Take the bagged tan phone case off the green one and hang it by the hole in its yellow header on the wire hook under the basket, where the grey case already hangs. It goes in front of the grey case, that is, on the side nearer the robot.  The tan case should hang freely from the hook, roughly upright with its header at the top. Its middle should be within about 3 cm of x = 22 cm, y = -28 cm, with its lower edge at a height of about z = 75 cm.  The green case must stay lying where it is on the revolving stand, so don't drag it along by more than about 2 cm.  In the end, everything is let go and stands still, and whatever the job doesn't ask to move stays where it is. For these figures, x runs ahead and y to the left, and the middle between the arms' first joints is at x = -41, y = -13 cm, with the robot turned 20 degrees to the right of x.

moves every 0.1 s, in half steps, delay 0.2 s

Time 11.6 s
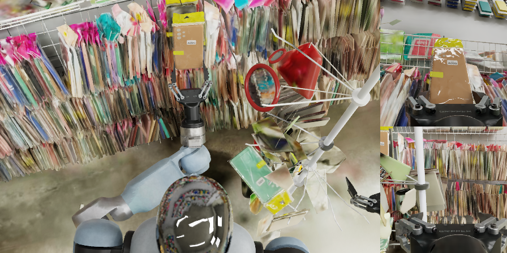C568 R618830352471526592595498531104e577851232 L499816430494440580600501508083e431863317

L490466510
L492482512e484488522
L490492512e484488522
L494500511
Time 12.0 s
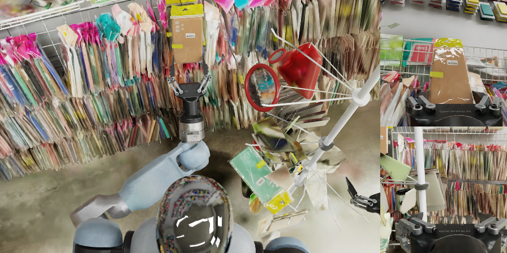C568 R618830352471526592595498531104e577851232 L498809432494440580600500507083e429862319

L494508511
L495514515
L494514518
L492510520502500502490
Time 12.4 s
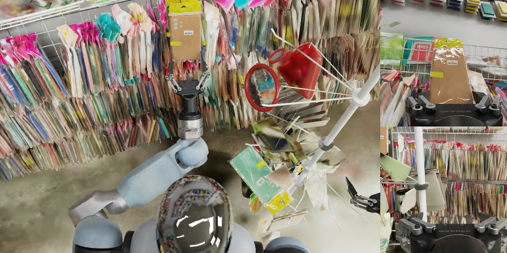C568 R618830352471526592595498531104e577851232 L497810434495439579600501507083e428860322

L492504520505500503490e491486523
L490502521e489486523
L491502516504500501490
L494502511504500501490
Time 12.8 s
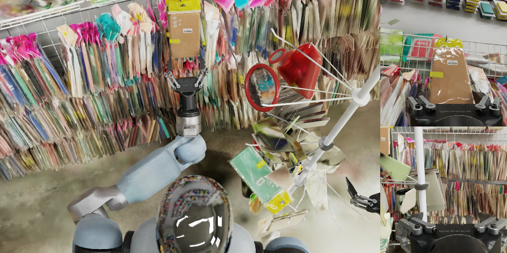C568 R618830352471526592595498531104e577851232 L496812437495438578600502507083e428859324

L494504511504500501490
L492502510
L492502510502500502490
L494500510
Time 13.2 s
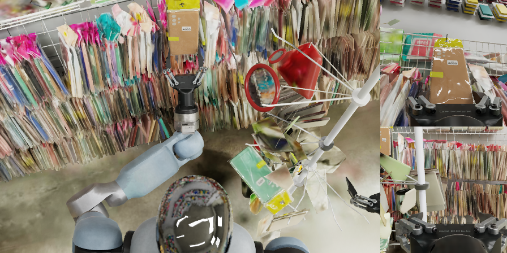C568 R618830352471526592595498531104e577851232 L495812440496436576600503507083e427858326

L495500507
hold
hold
hold
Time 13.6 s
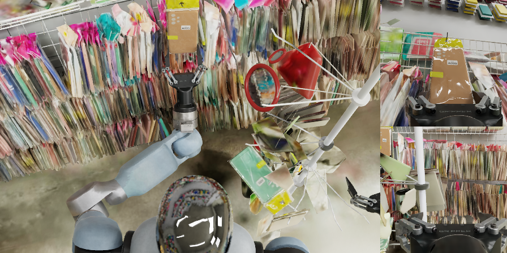C568 R618830352471526592595498531104e577851232 L495813441497435576600503507083e427857327

L498498500500500500522
L498498500500500500522
L498498500502500500519
L498498500502500500507
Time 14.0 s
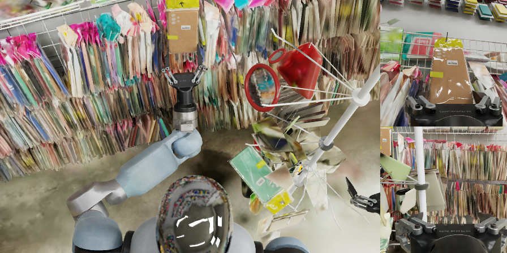C568 R618830352471526592595498531104e577851232 L495813441497435576600503507090e427857327

hold
hold
hold
hold
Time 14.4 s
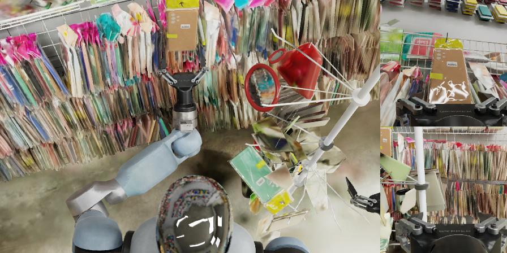C568 R618830352471526592595498531104e577851232 L494813441497434575600503507103e427857327

hold
L502506481
L502512463
L504520446
L503522438
L501522432
L501520430e488520437
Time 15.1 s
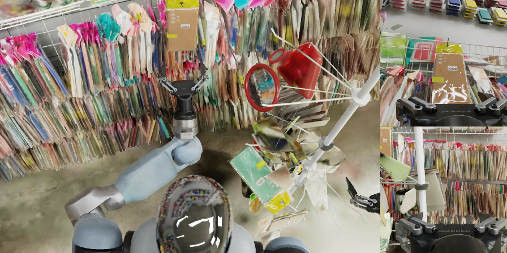C568 R618830352471526592595498531104e577851232 L494814433497434575600503507103e425859323

L501514457e496516454
L499508486
hold
hold
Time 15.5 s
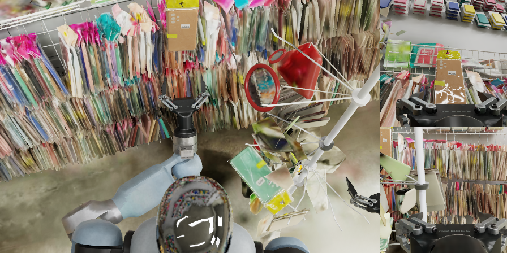C568 R618830352471526592595498531104e577851232 L494818423497434575600503507103e423862315

hold
hold
hold
hold
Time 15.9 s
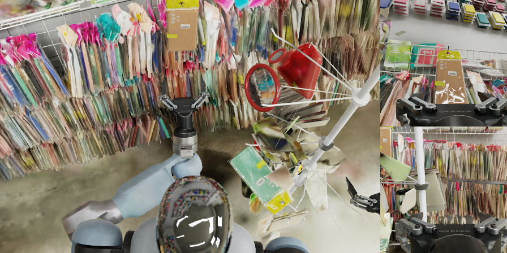C568 R618830352471526592595498531104e577851232 L494818423497434575600503507103e423862314

hold
hold
hold
hold
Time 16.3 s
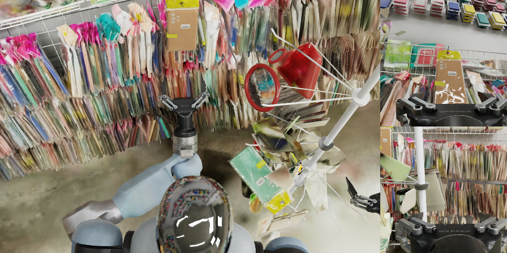C568 R618830352471526592595498531104e577851232 L495817423497434575600503507103e423862314

hold
hold
hold
hold
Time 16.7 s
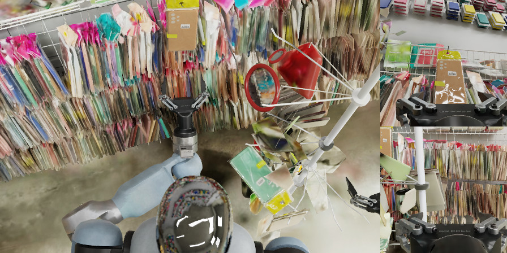C568 R618830352471526592595498531104e577851232 L495817423497434575600503507103e423862314

done
